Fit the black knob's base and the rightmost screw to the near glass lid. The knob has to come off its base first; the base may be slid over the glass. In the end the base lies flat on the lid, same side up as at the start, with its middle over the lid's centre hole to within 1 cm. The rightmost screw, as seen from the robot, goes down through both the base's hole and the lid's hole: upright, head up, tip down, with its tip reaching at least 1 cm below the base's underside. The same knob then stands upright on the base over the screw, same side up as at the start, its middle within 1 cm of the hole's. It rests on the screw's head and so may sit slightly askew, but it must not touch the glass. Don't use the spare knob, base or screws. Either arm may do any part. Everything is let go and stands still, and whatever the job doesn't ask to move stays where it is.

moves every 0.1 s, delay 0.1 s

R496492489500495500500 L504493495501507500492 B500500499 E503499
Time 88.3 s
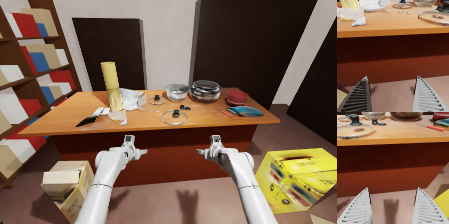C531 R565669407501566575600499499119e555606260 L451669405502566575600498500120e440606260 E500530

R492483478501491500500 L508486489501515499491
R489478466500487501490 L509481482501521499482
R487477459500485501490 L509479479502524500487
R488475457500484500488 L509478478502525500481
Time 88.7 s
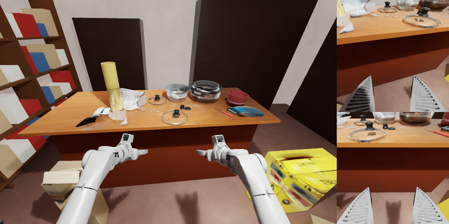C531 R560659397488565575599500516108e564608252 L456662399524564573596495473095e426602257 E500530

R489475456500484500493 L509477478503525500488
R489474457500484500490 L508475479503525500482
R489474457500484500494 L508475479503525500488
R488474457500483500490 L507475480503525500481
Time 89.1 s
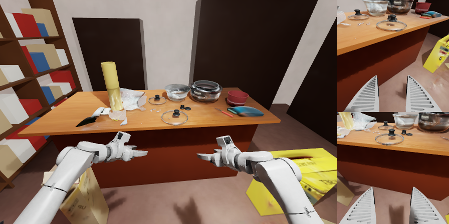C531 R555647381470564571593501538094e579607241 L462652390550561562580495440068e409593256 E500530

R487475457500483500493 L508475482503525500488
R487475457501484500490 L509475482503525500481
R486473457501484500494 L509473482503525500488
R486476461500485500492 L508475485503522500485
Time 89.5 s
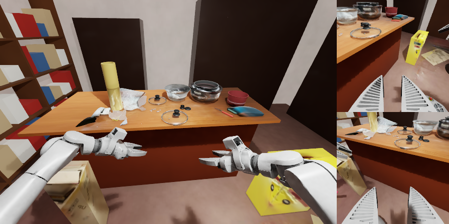C531 R550637367456563565583501555082e591603234 L467644382567559545557496418043e400584260 E500530

R487479466500486500495 L507477488503519499491
R491485475501490500495 L505482491503514499491e489477518
R493490481501493500500 L503486495502510500500e489477515
R495494488500496501500 L497492500502506501500
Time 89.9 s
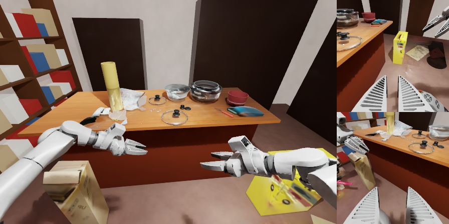C531 R547630356447562557573500568073e599599229 L471637376577557528536498407027e396576267 E500530

R496496493500497501500 L498493501501503500500
R498498497 L501497500e496491504
R499499499 L501498499e496492502
L497498502
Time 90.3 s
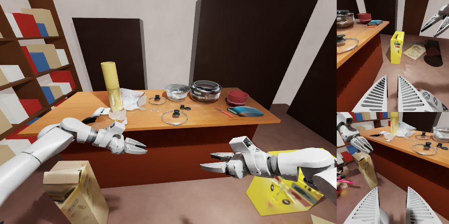C531 R546628353444562556571500571073e600598228 L471636376578557525532498405026e394572269 E500530

L499498502
L500498502
L500498501
hold
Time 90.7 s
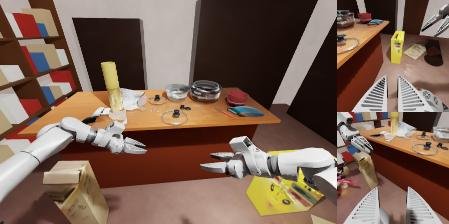C531 R545628353444562555571501571073e601598228 L471635376578557525532499405026e393571270 E500530

B505500500
B510501500
B515502500
B519502500
B521503500
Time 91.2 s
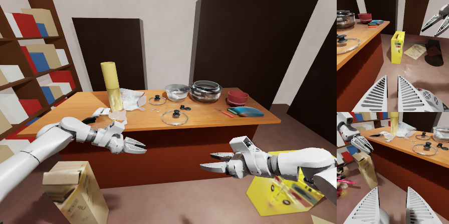C531 R545628354444562555571501571073e601598228 L471635377578557526532499405026e393571270 E500530

B521503500
B522504500
B522504500
B522504500
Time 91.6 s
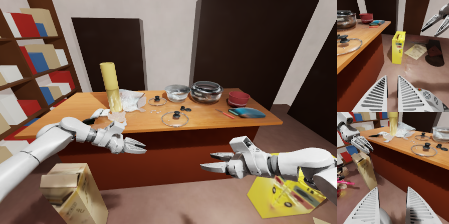C530 R545626357445562556572501570073e598595231 L470633381578557524531499405026e391569275 E500530

B522504500
B522504500
B521504500
B521504500
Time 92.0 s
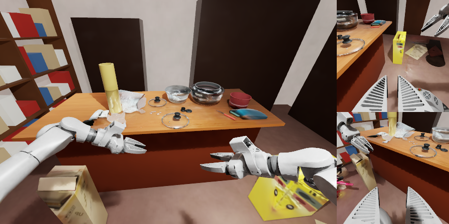C531 R544626355445562556572501570073e598596229 L470633379578557525531499405026e391569273 E500530

B521504500
B522504500
B522504500
B522504500
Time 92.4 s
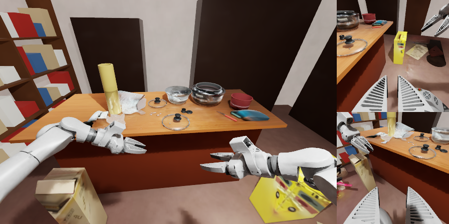C531 R546626355444562556571501570073e601596229 L472633379578557525531499405026e394569272 E500530

B522504500
B522505500
B522505500
B522505500
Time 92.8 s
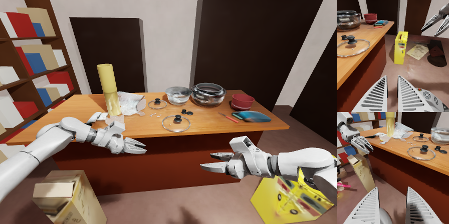C531 R549624353445562556572501570073e603594227 L475631377579557524531499405026e396567271 E500530

B522504500
B521504500
B521504500
B521504500
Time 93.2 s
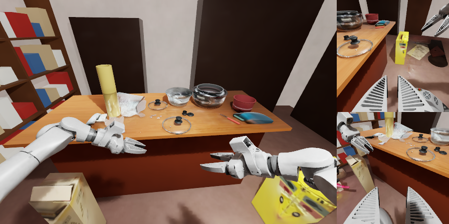C530 R542623357444562556571501570073e596592231 L467630381578557525531499405026e389566275 E500530

B522504500
B522504500
B522504500
B522504500
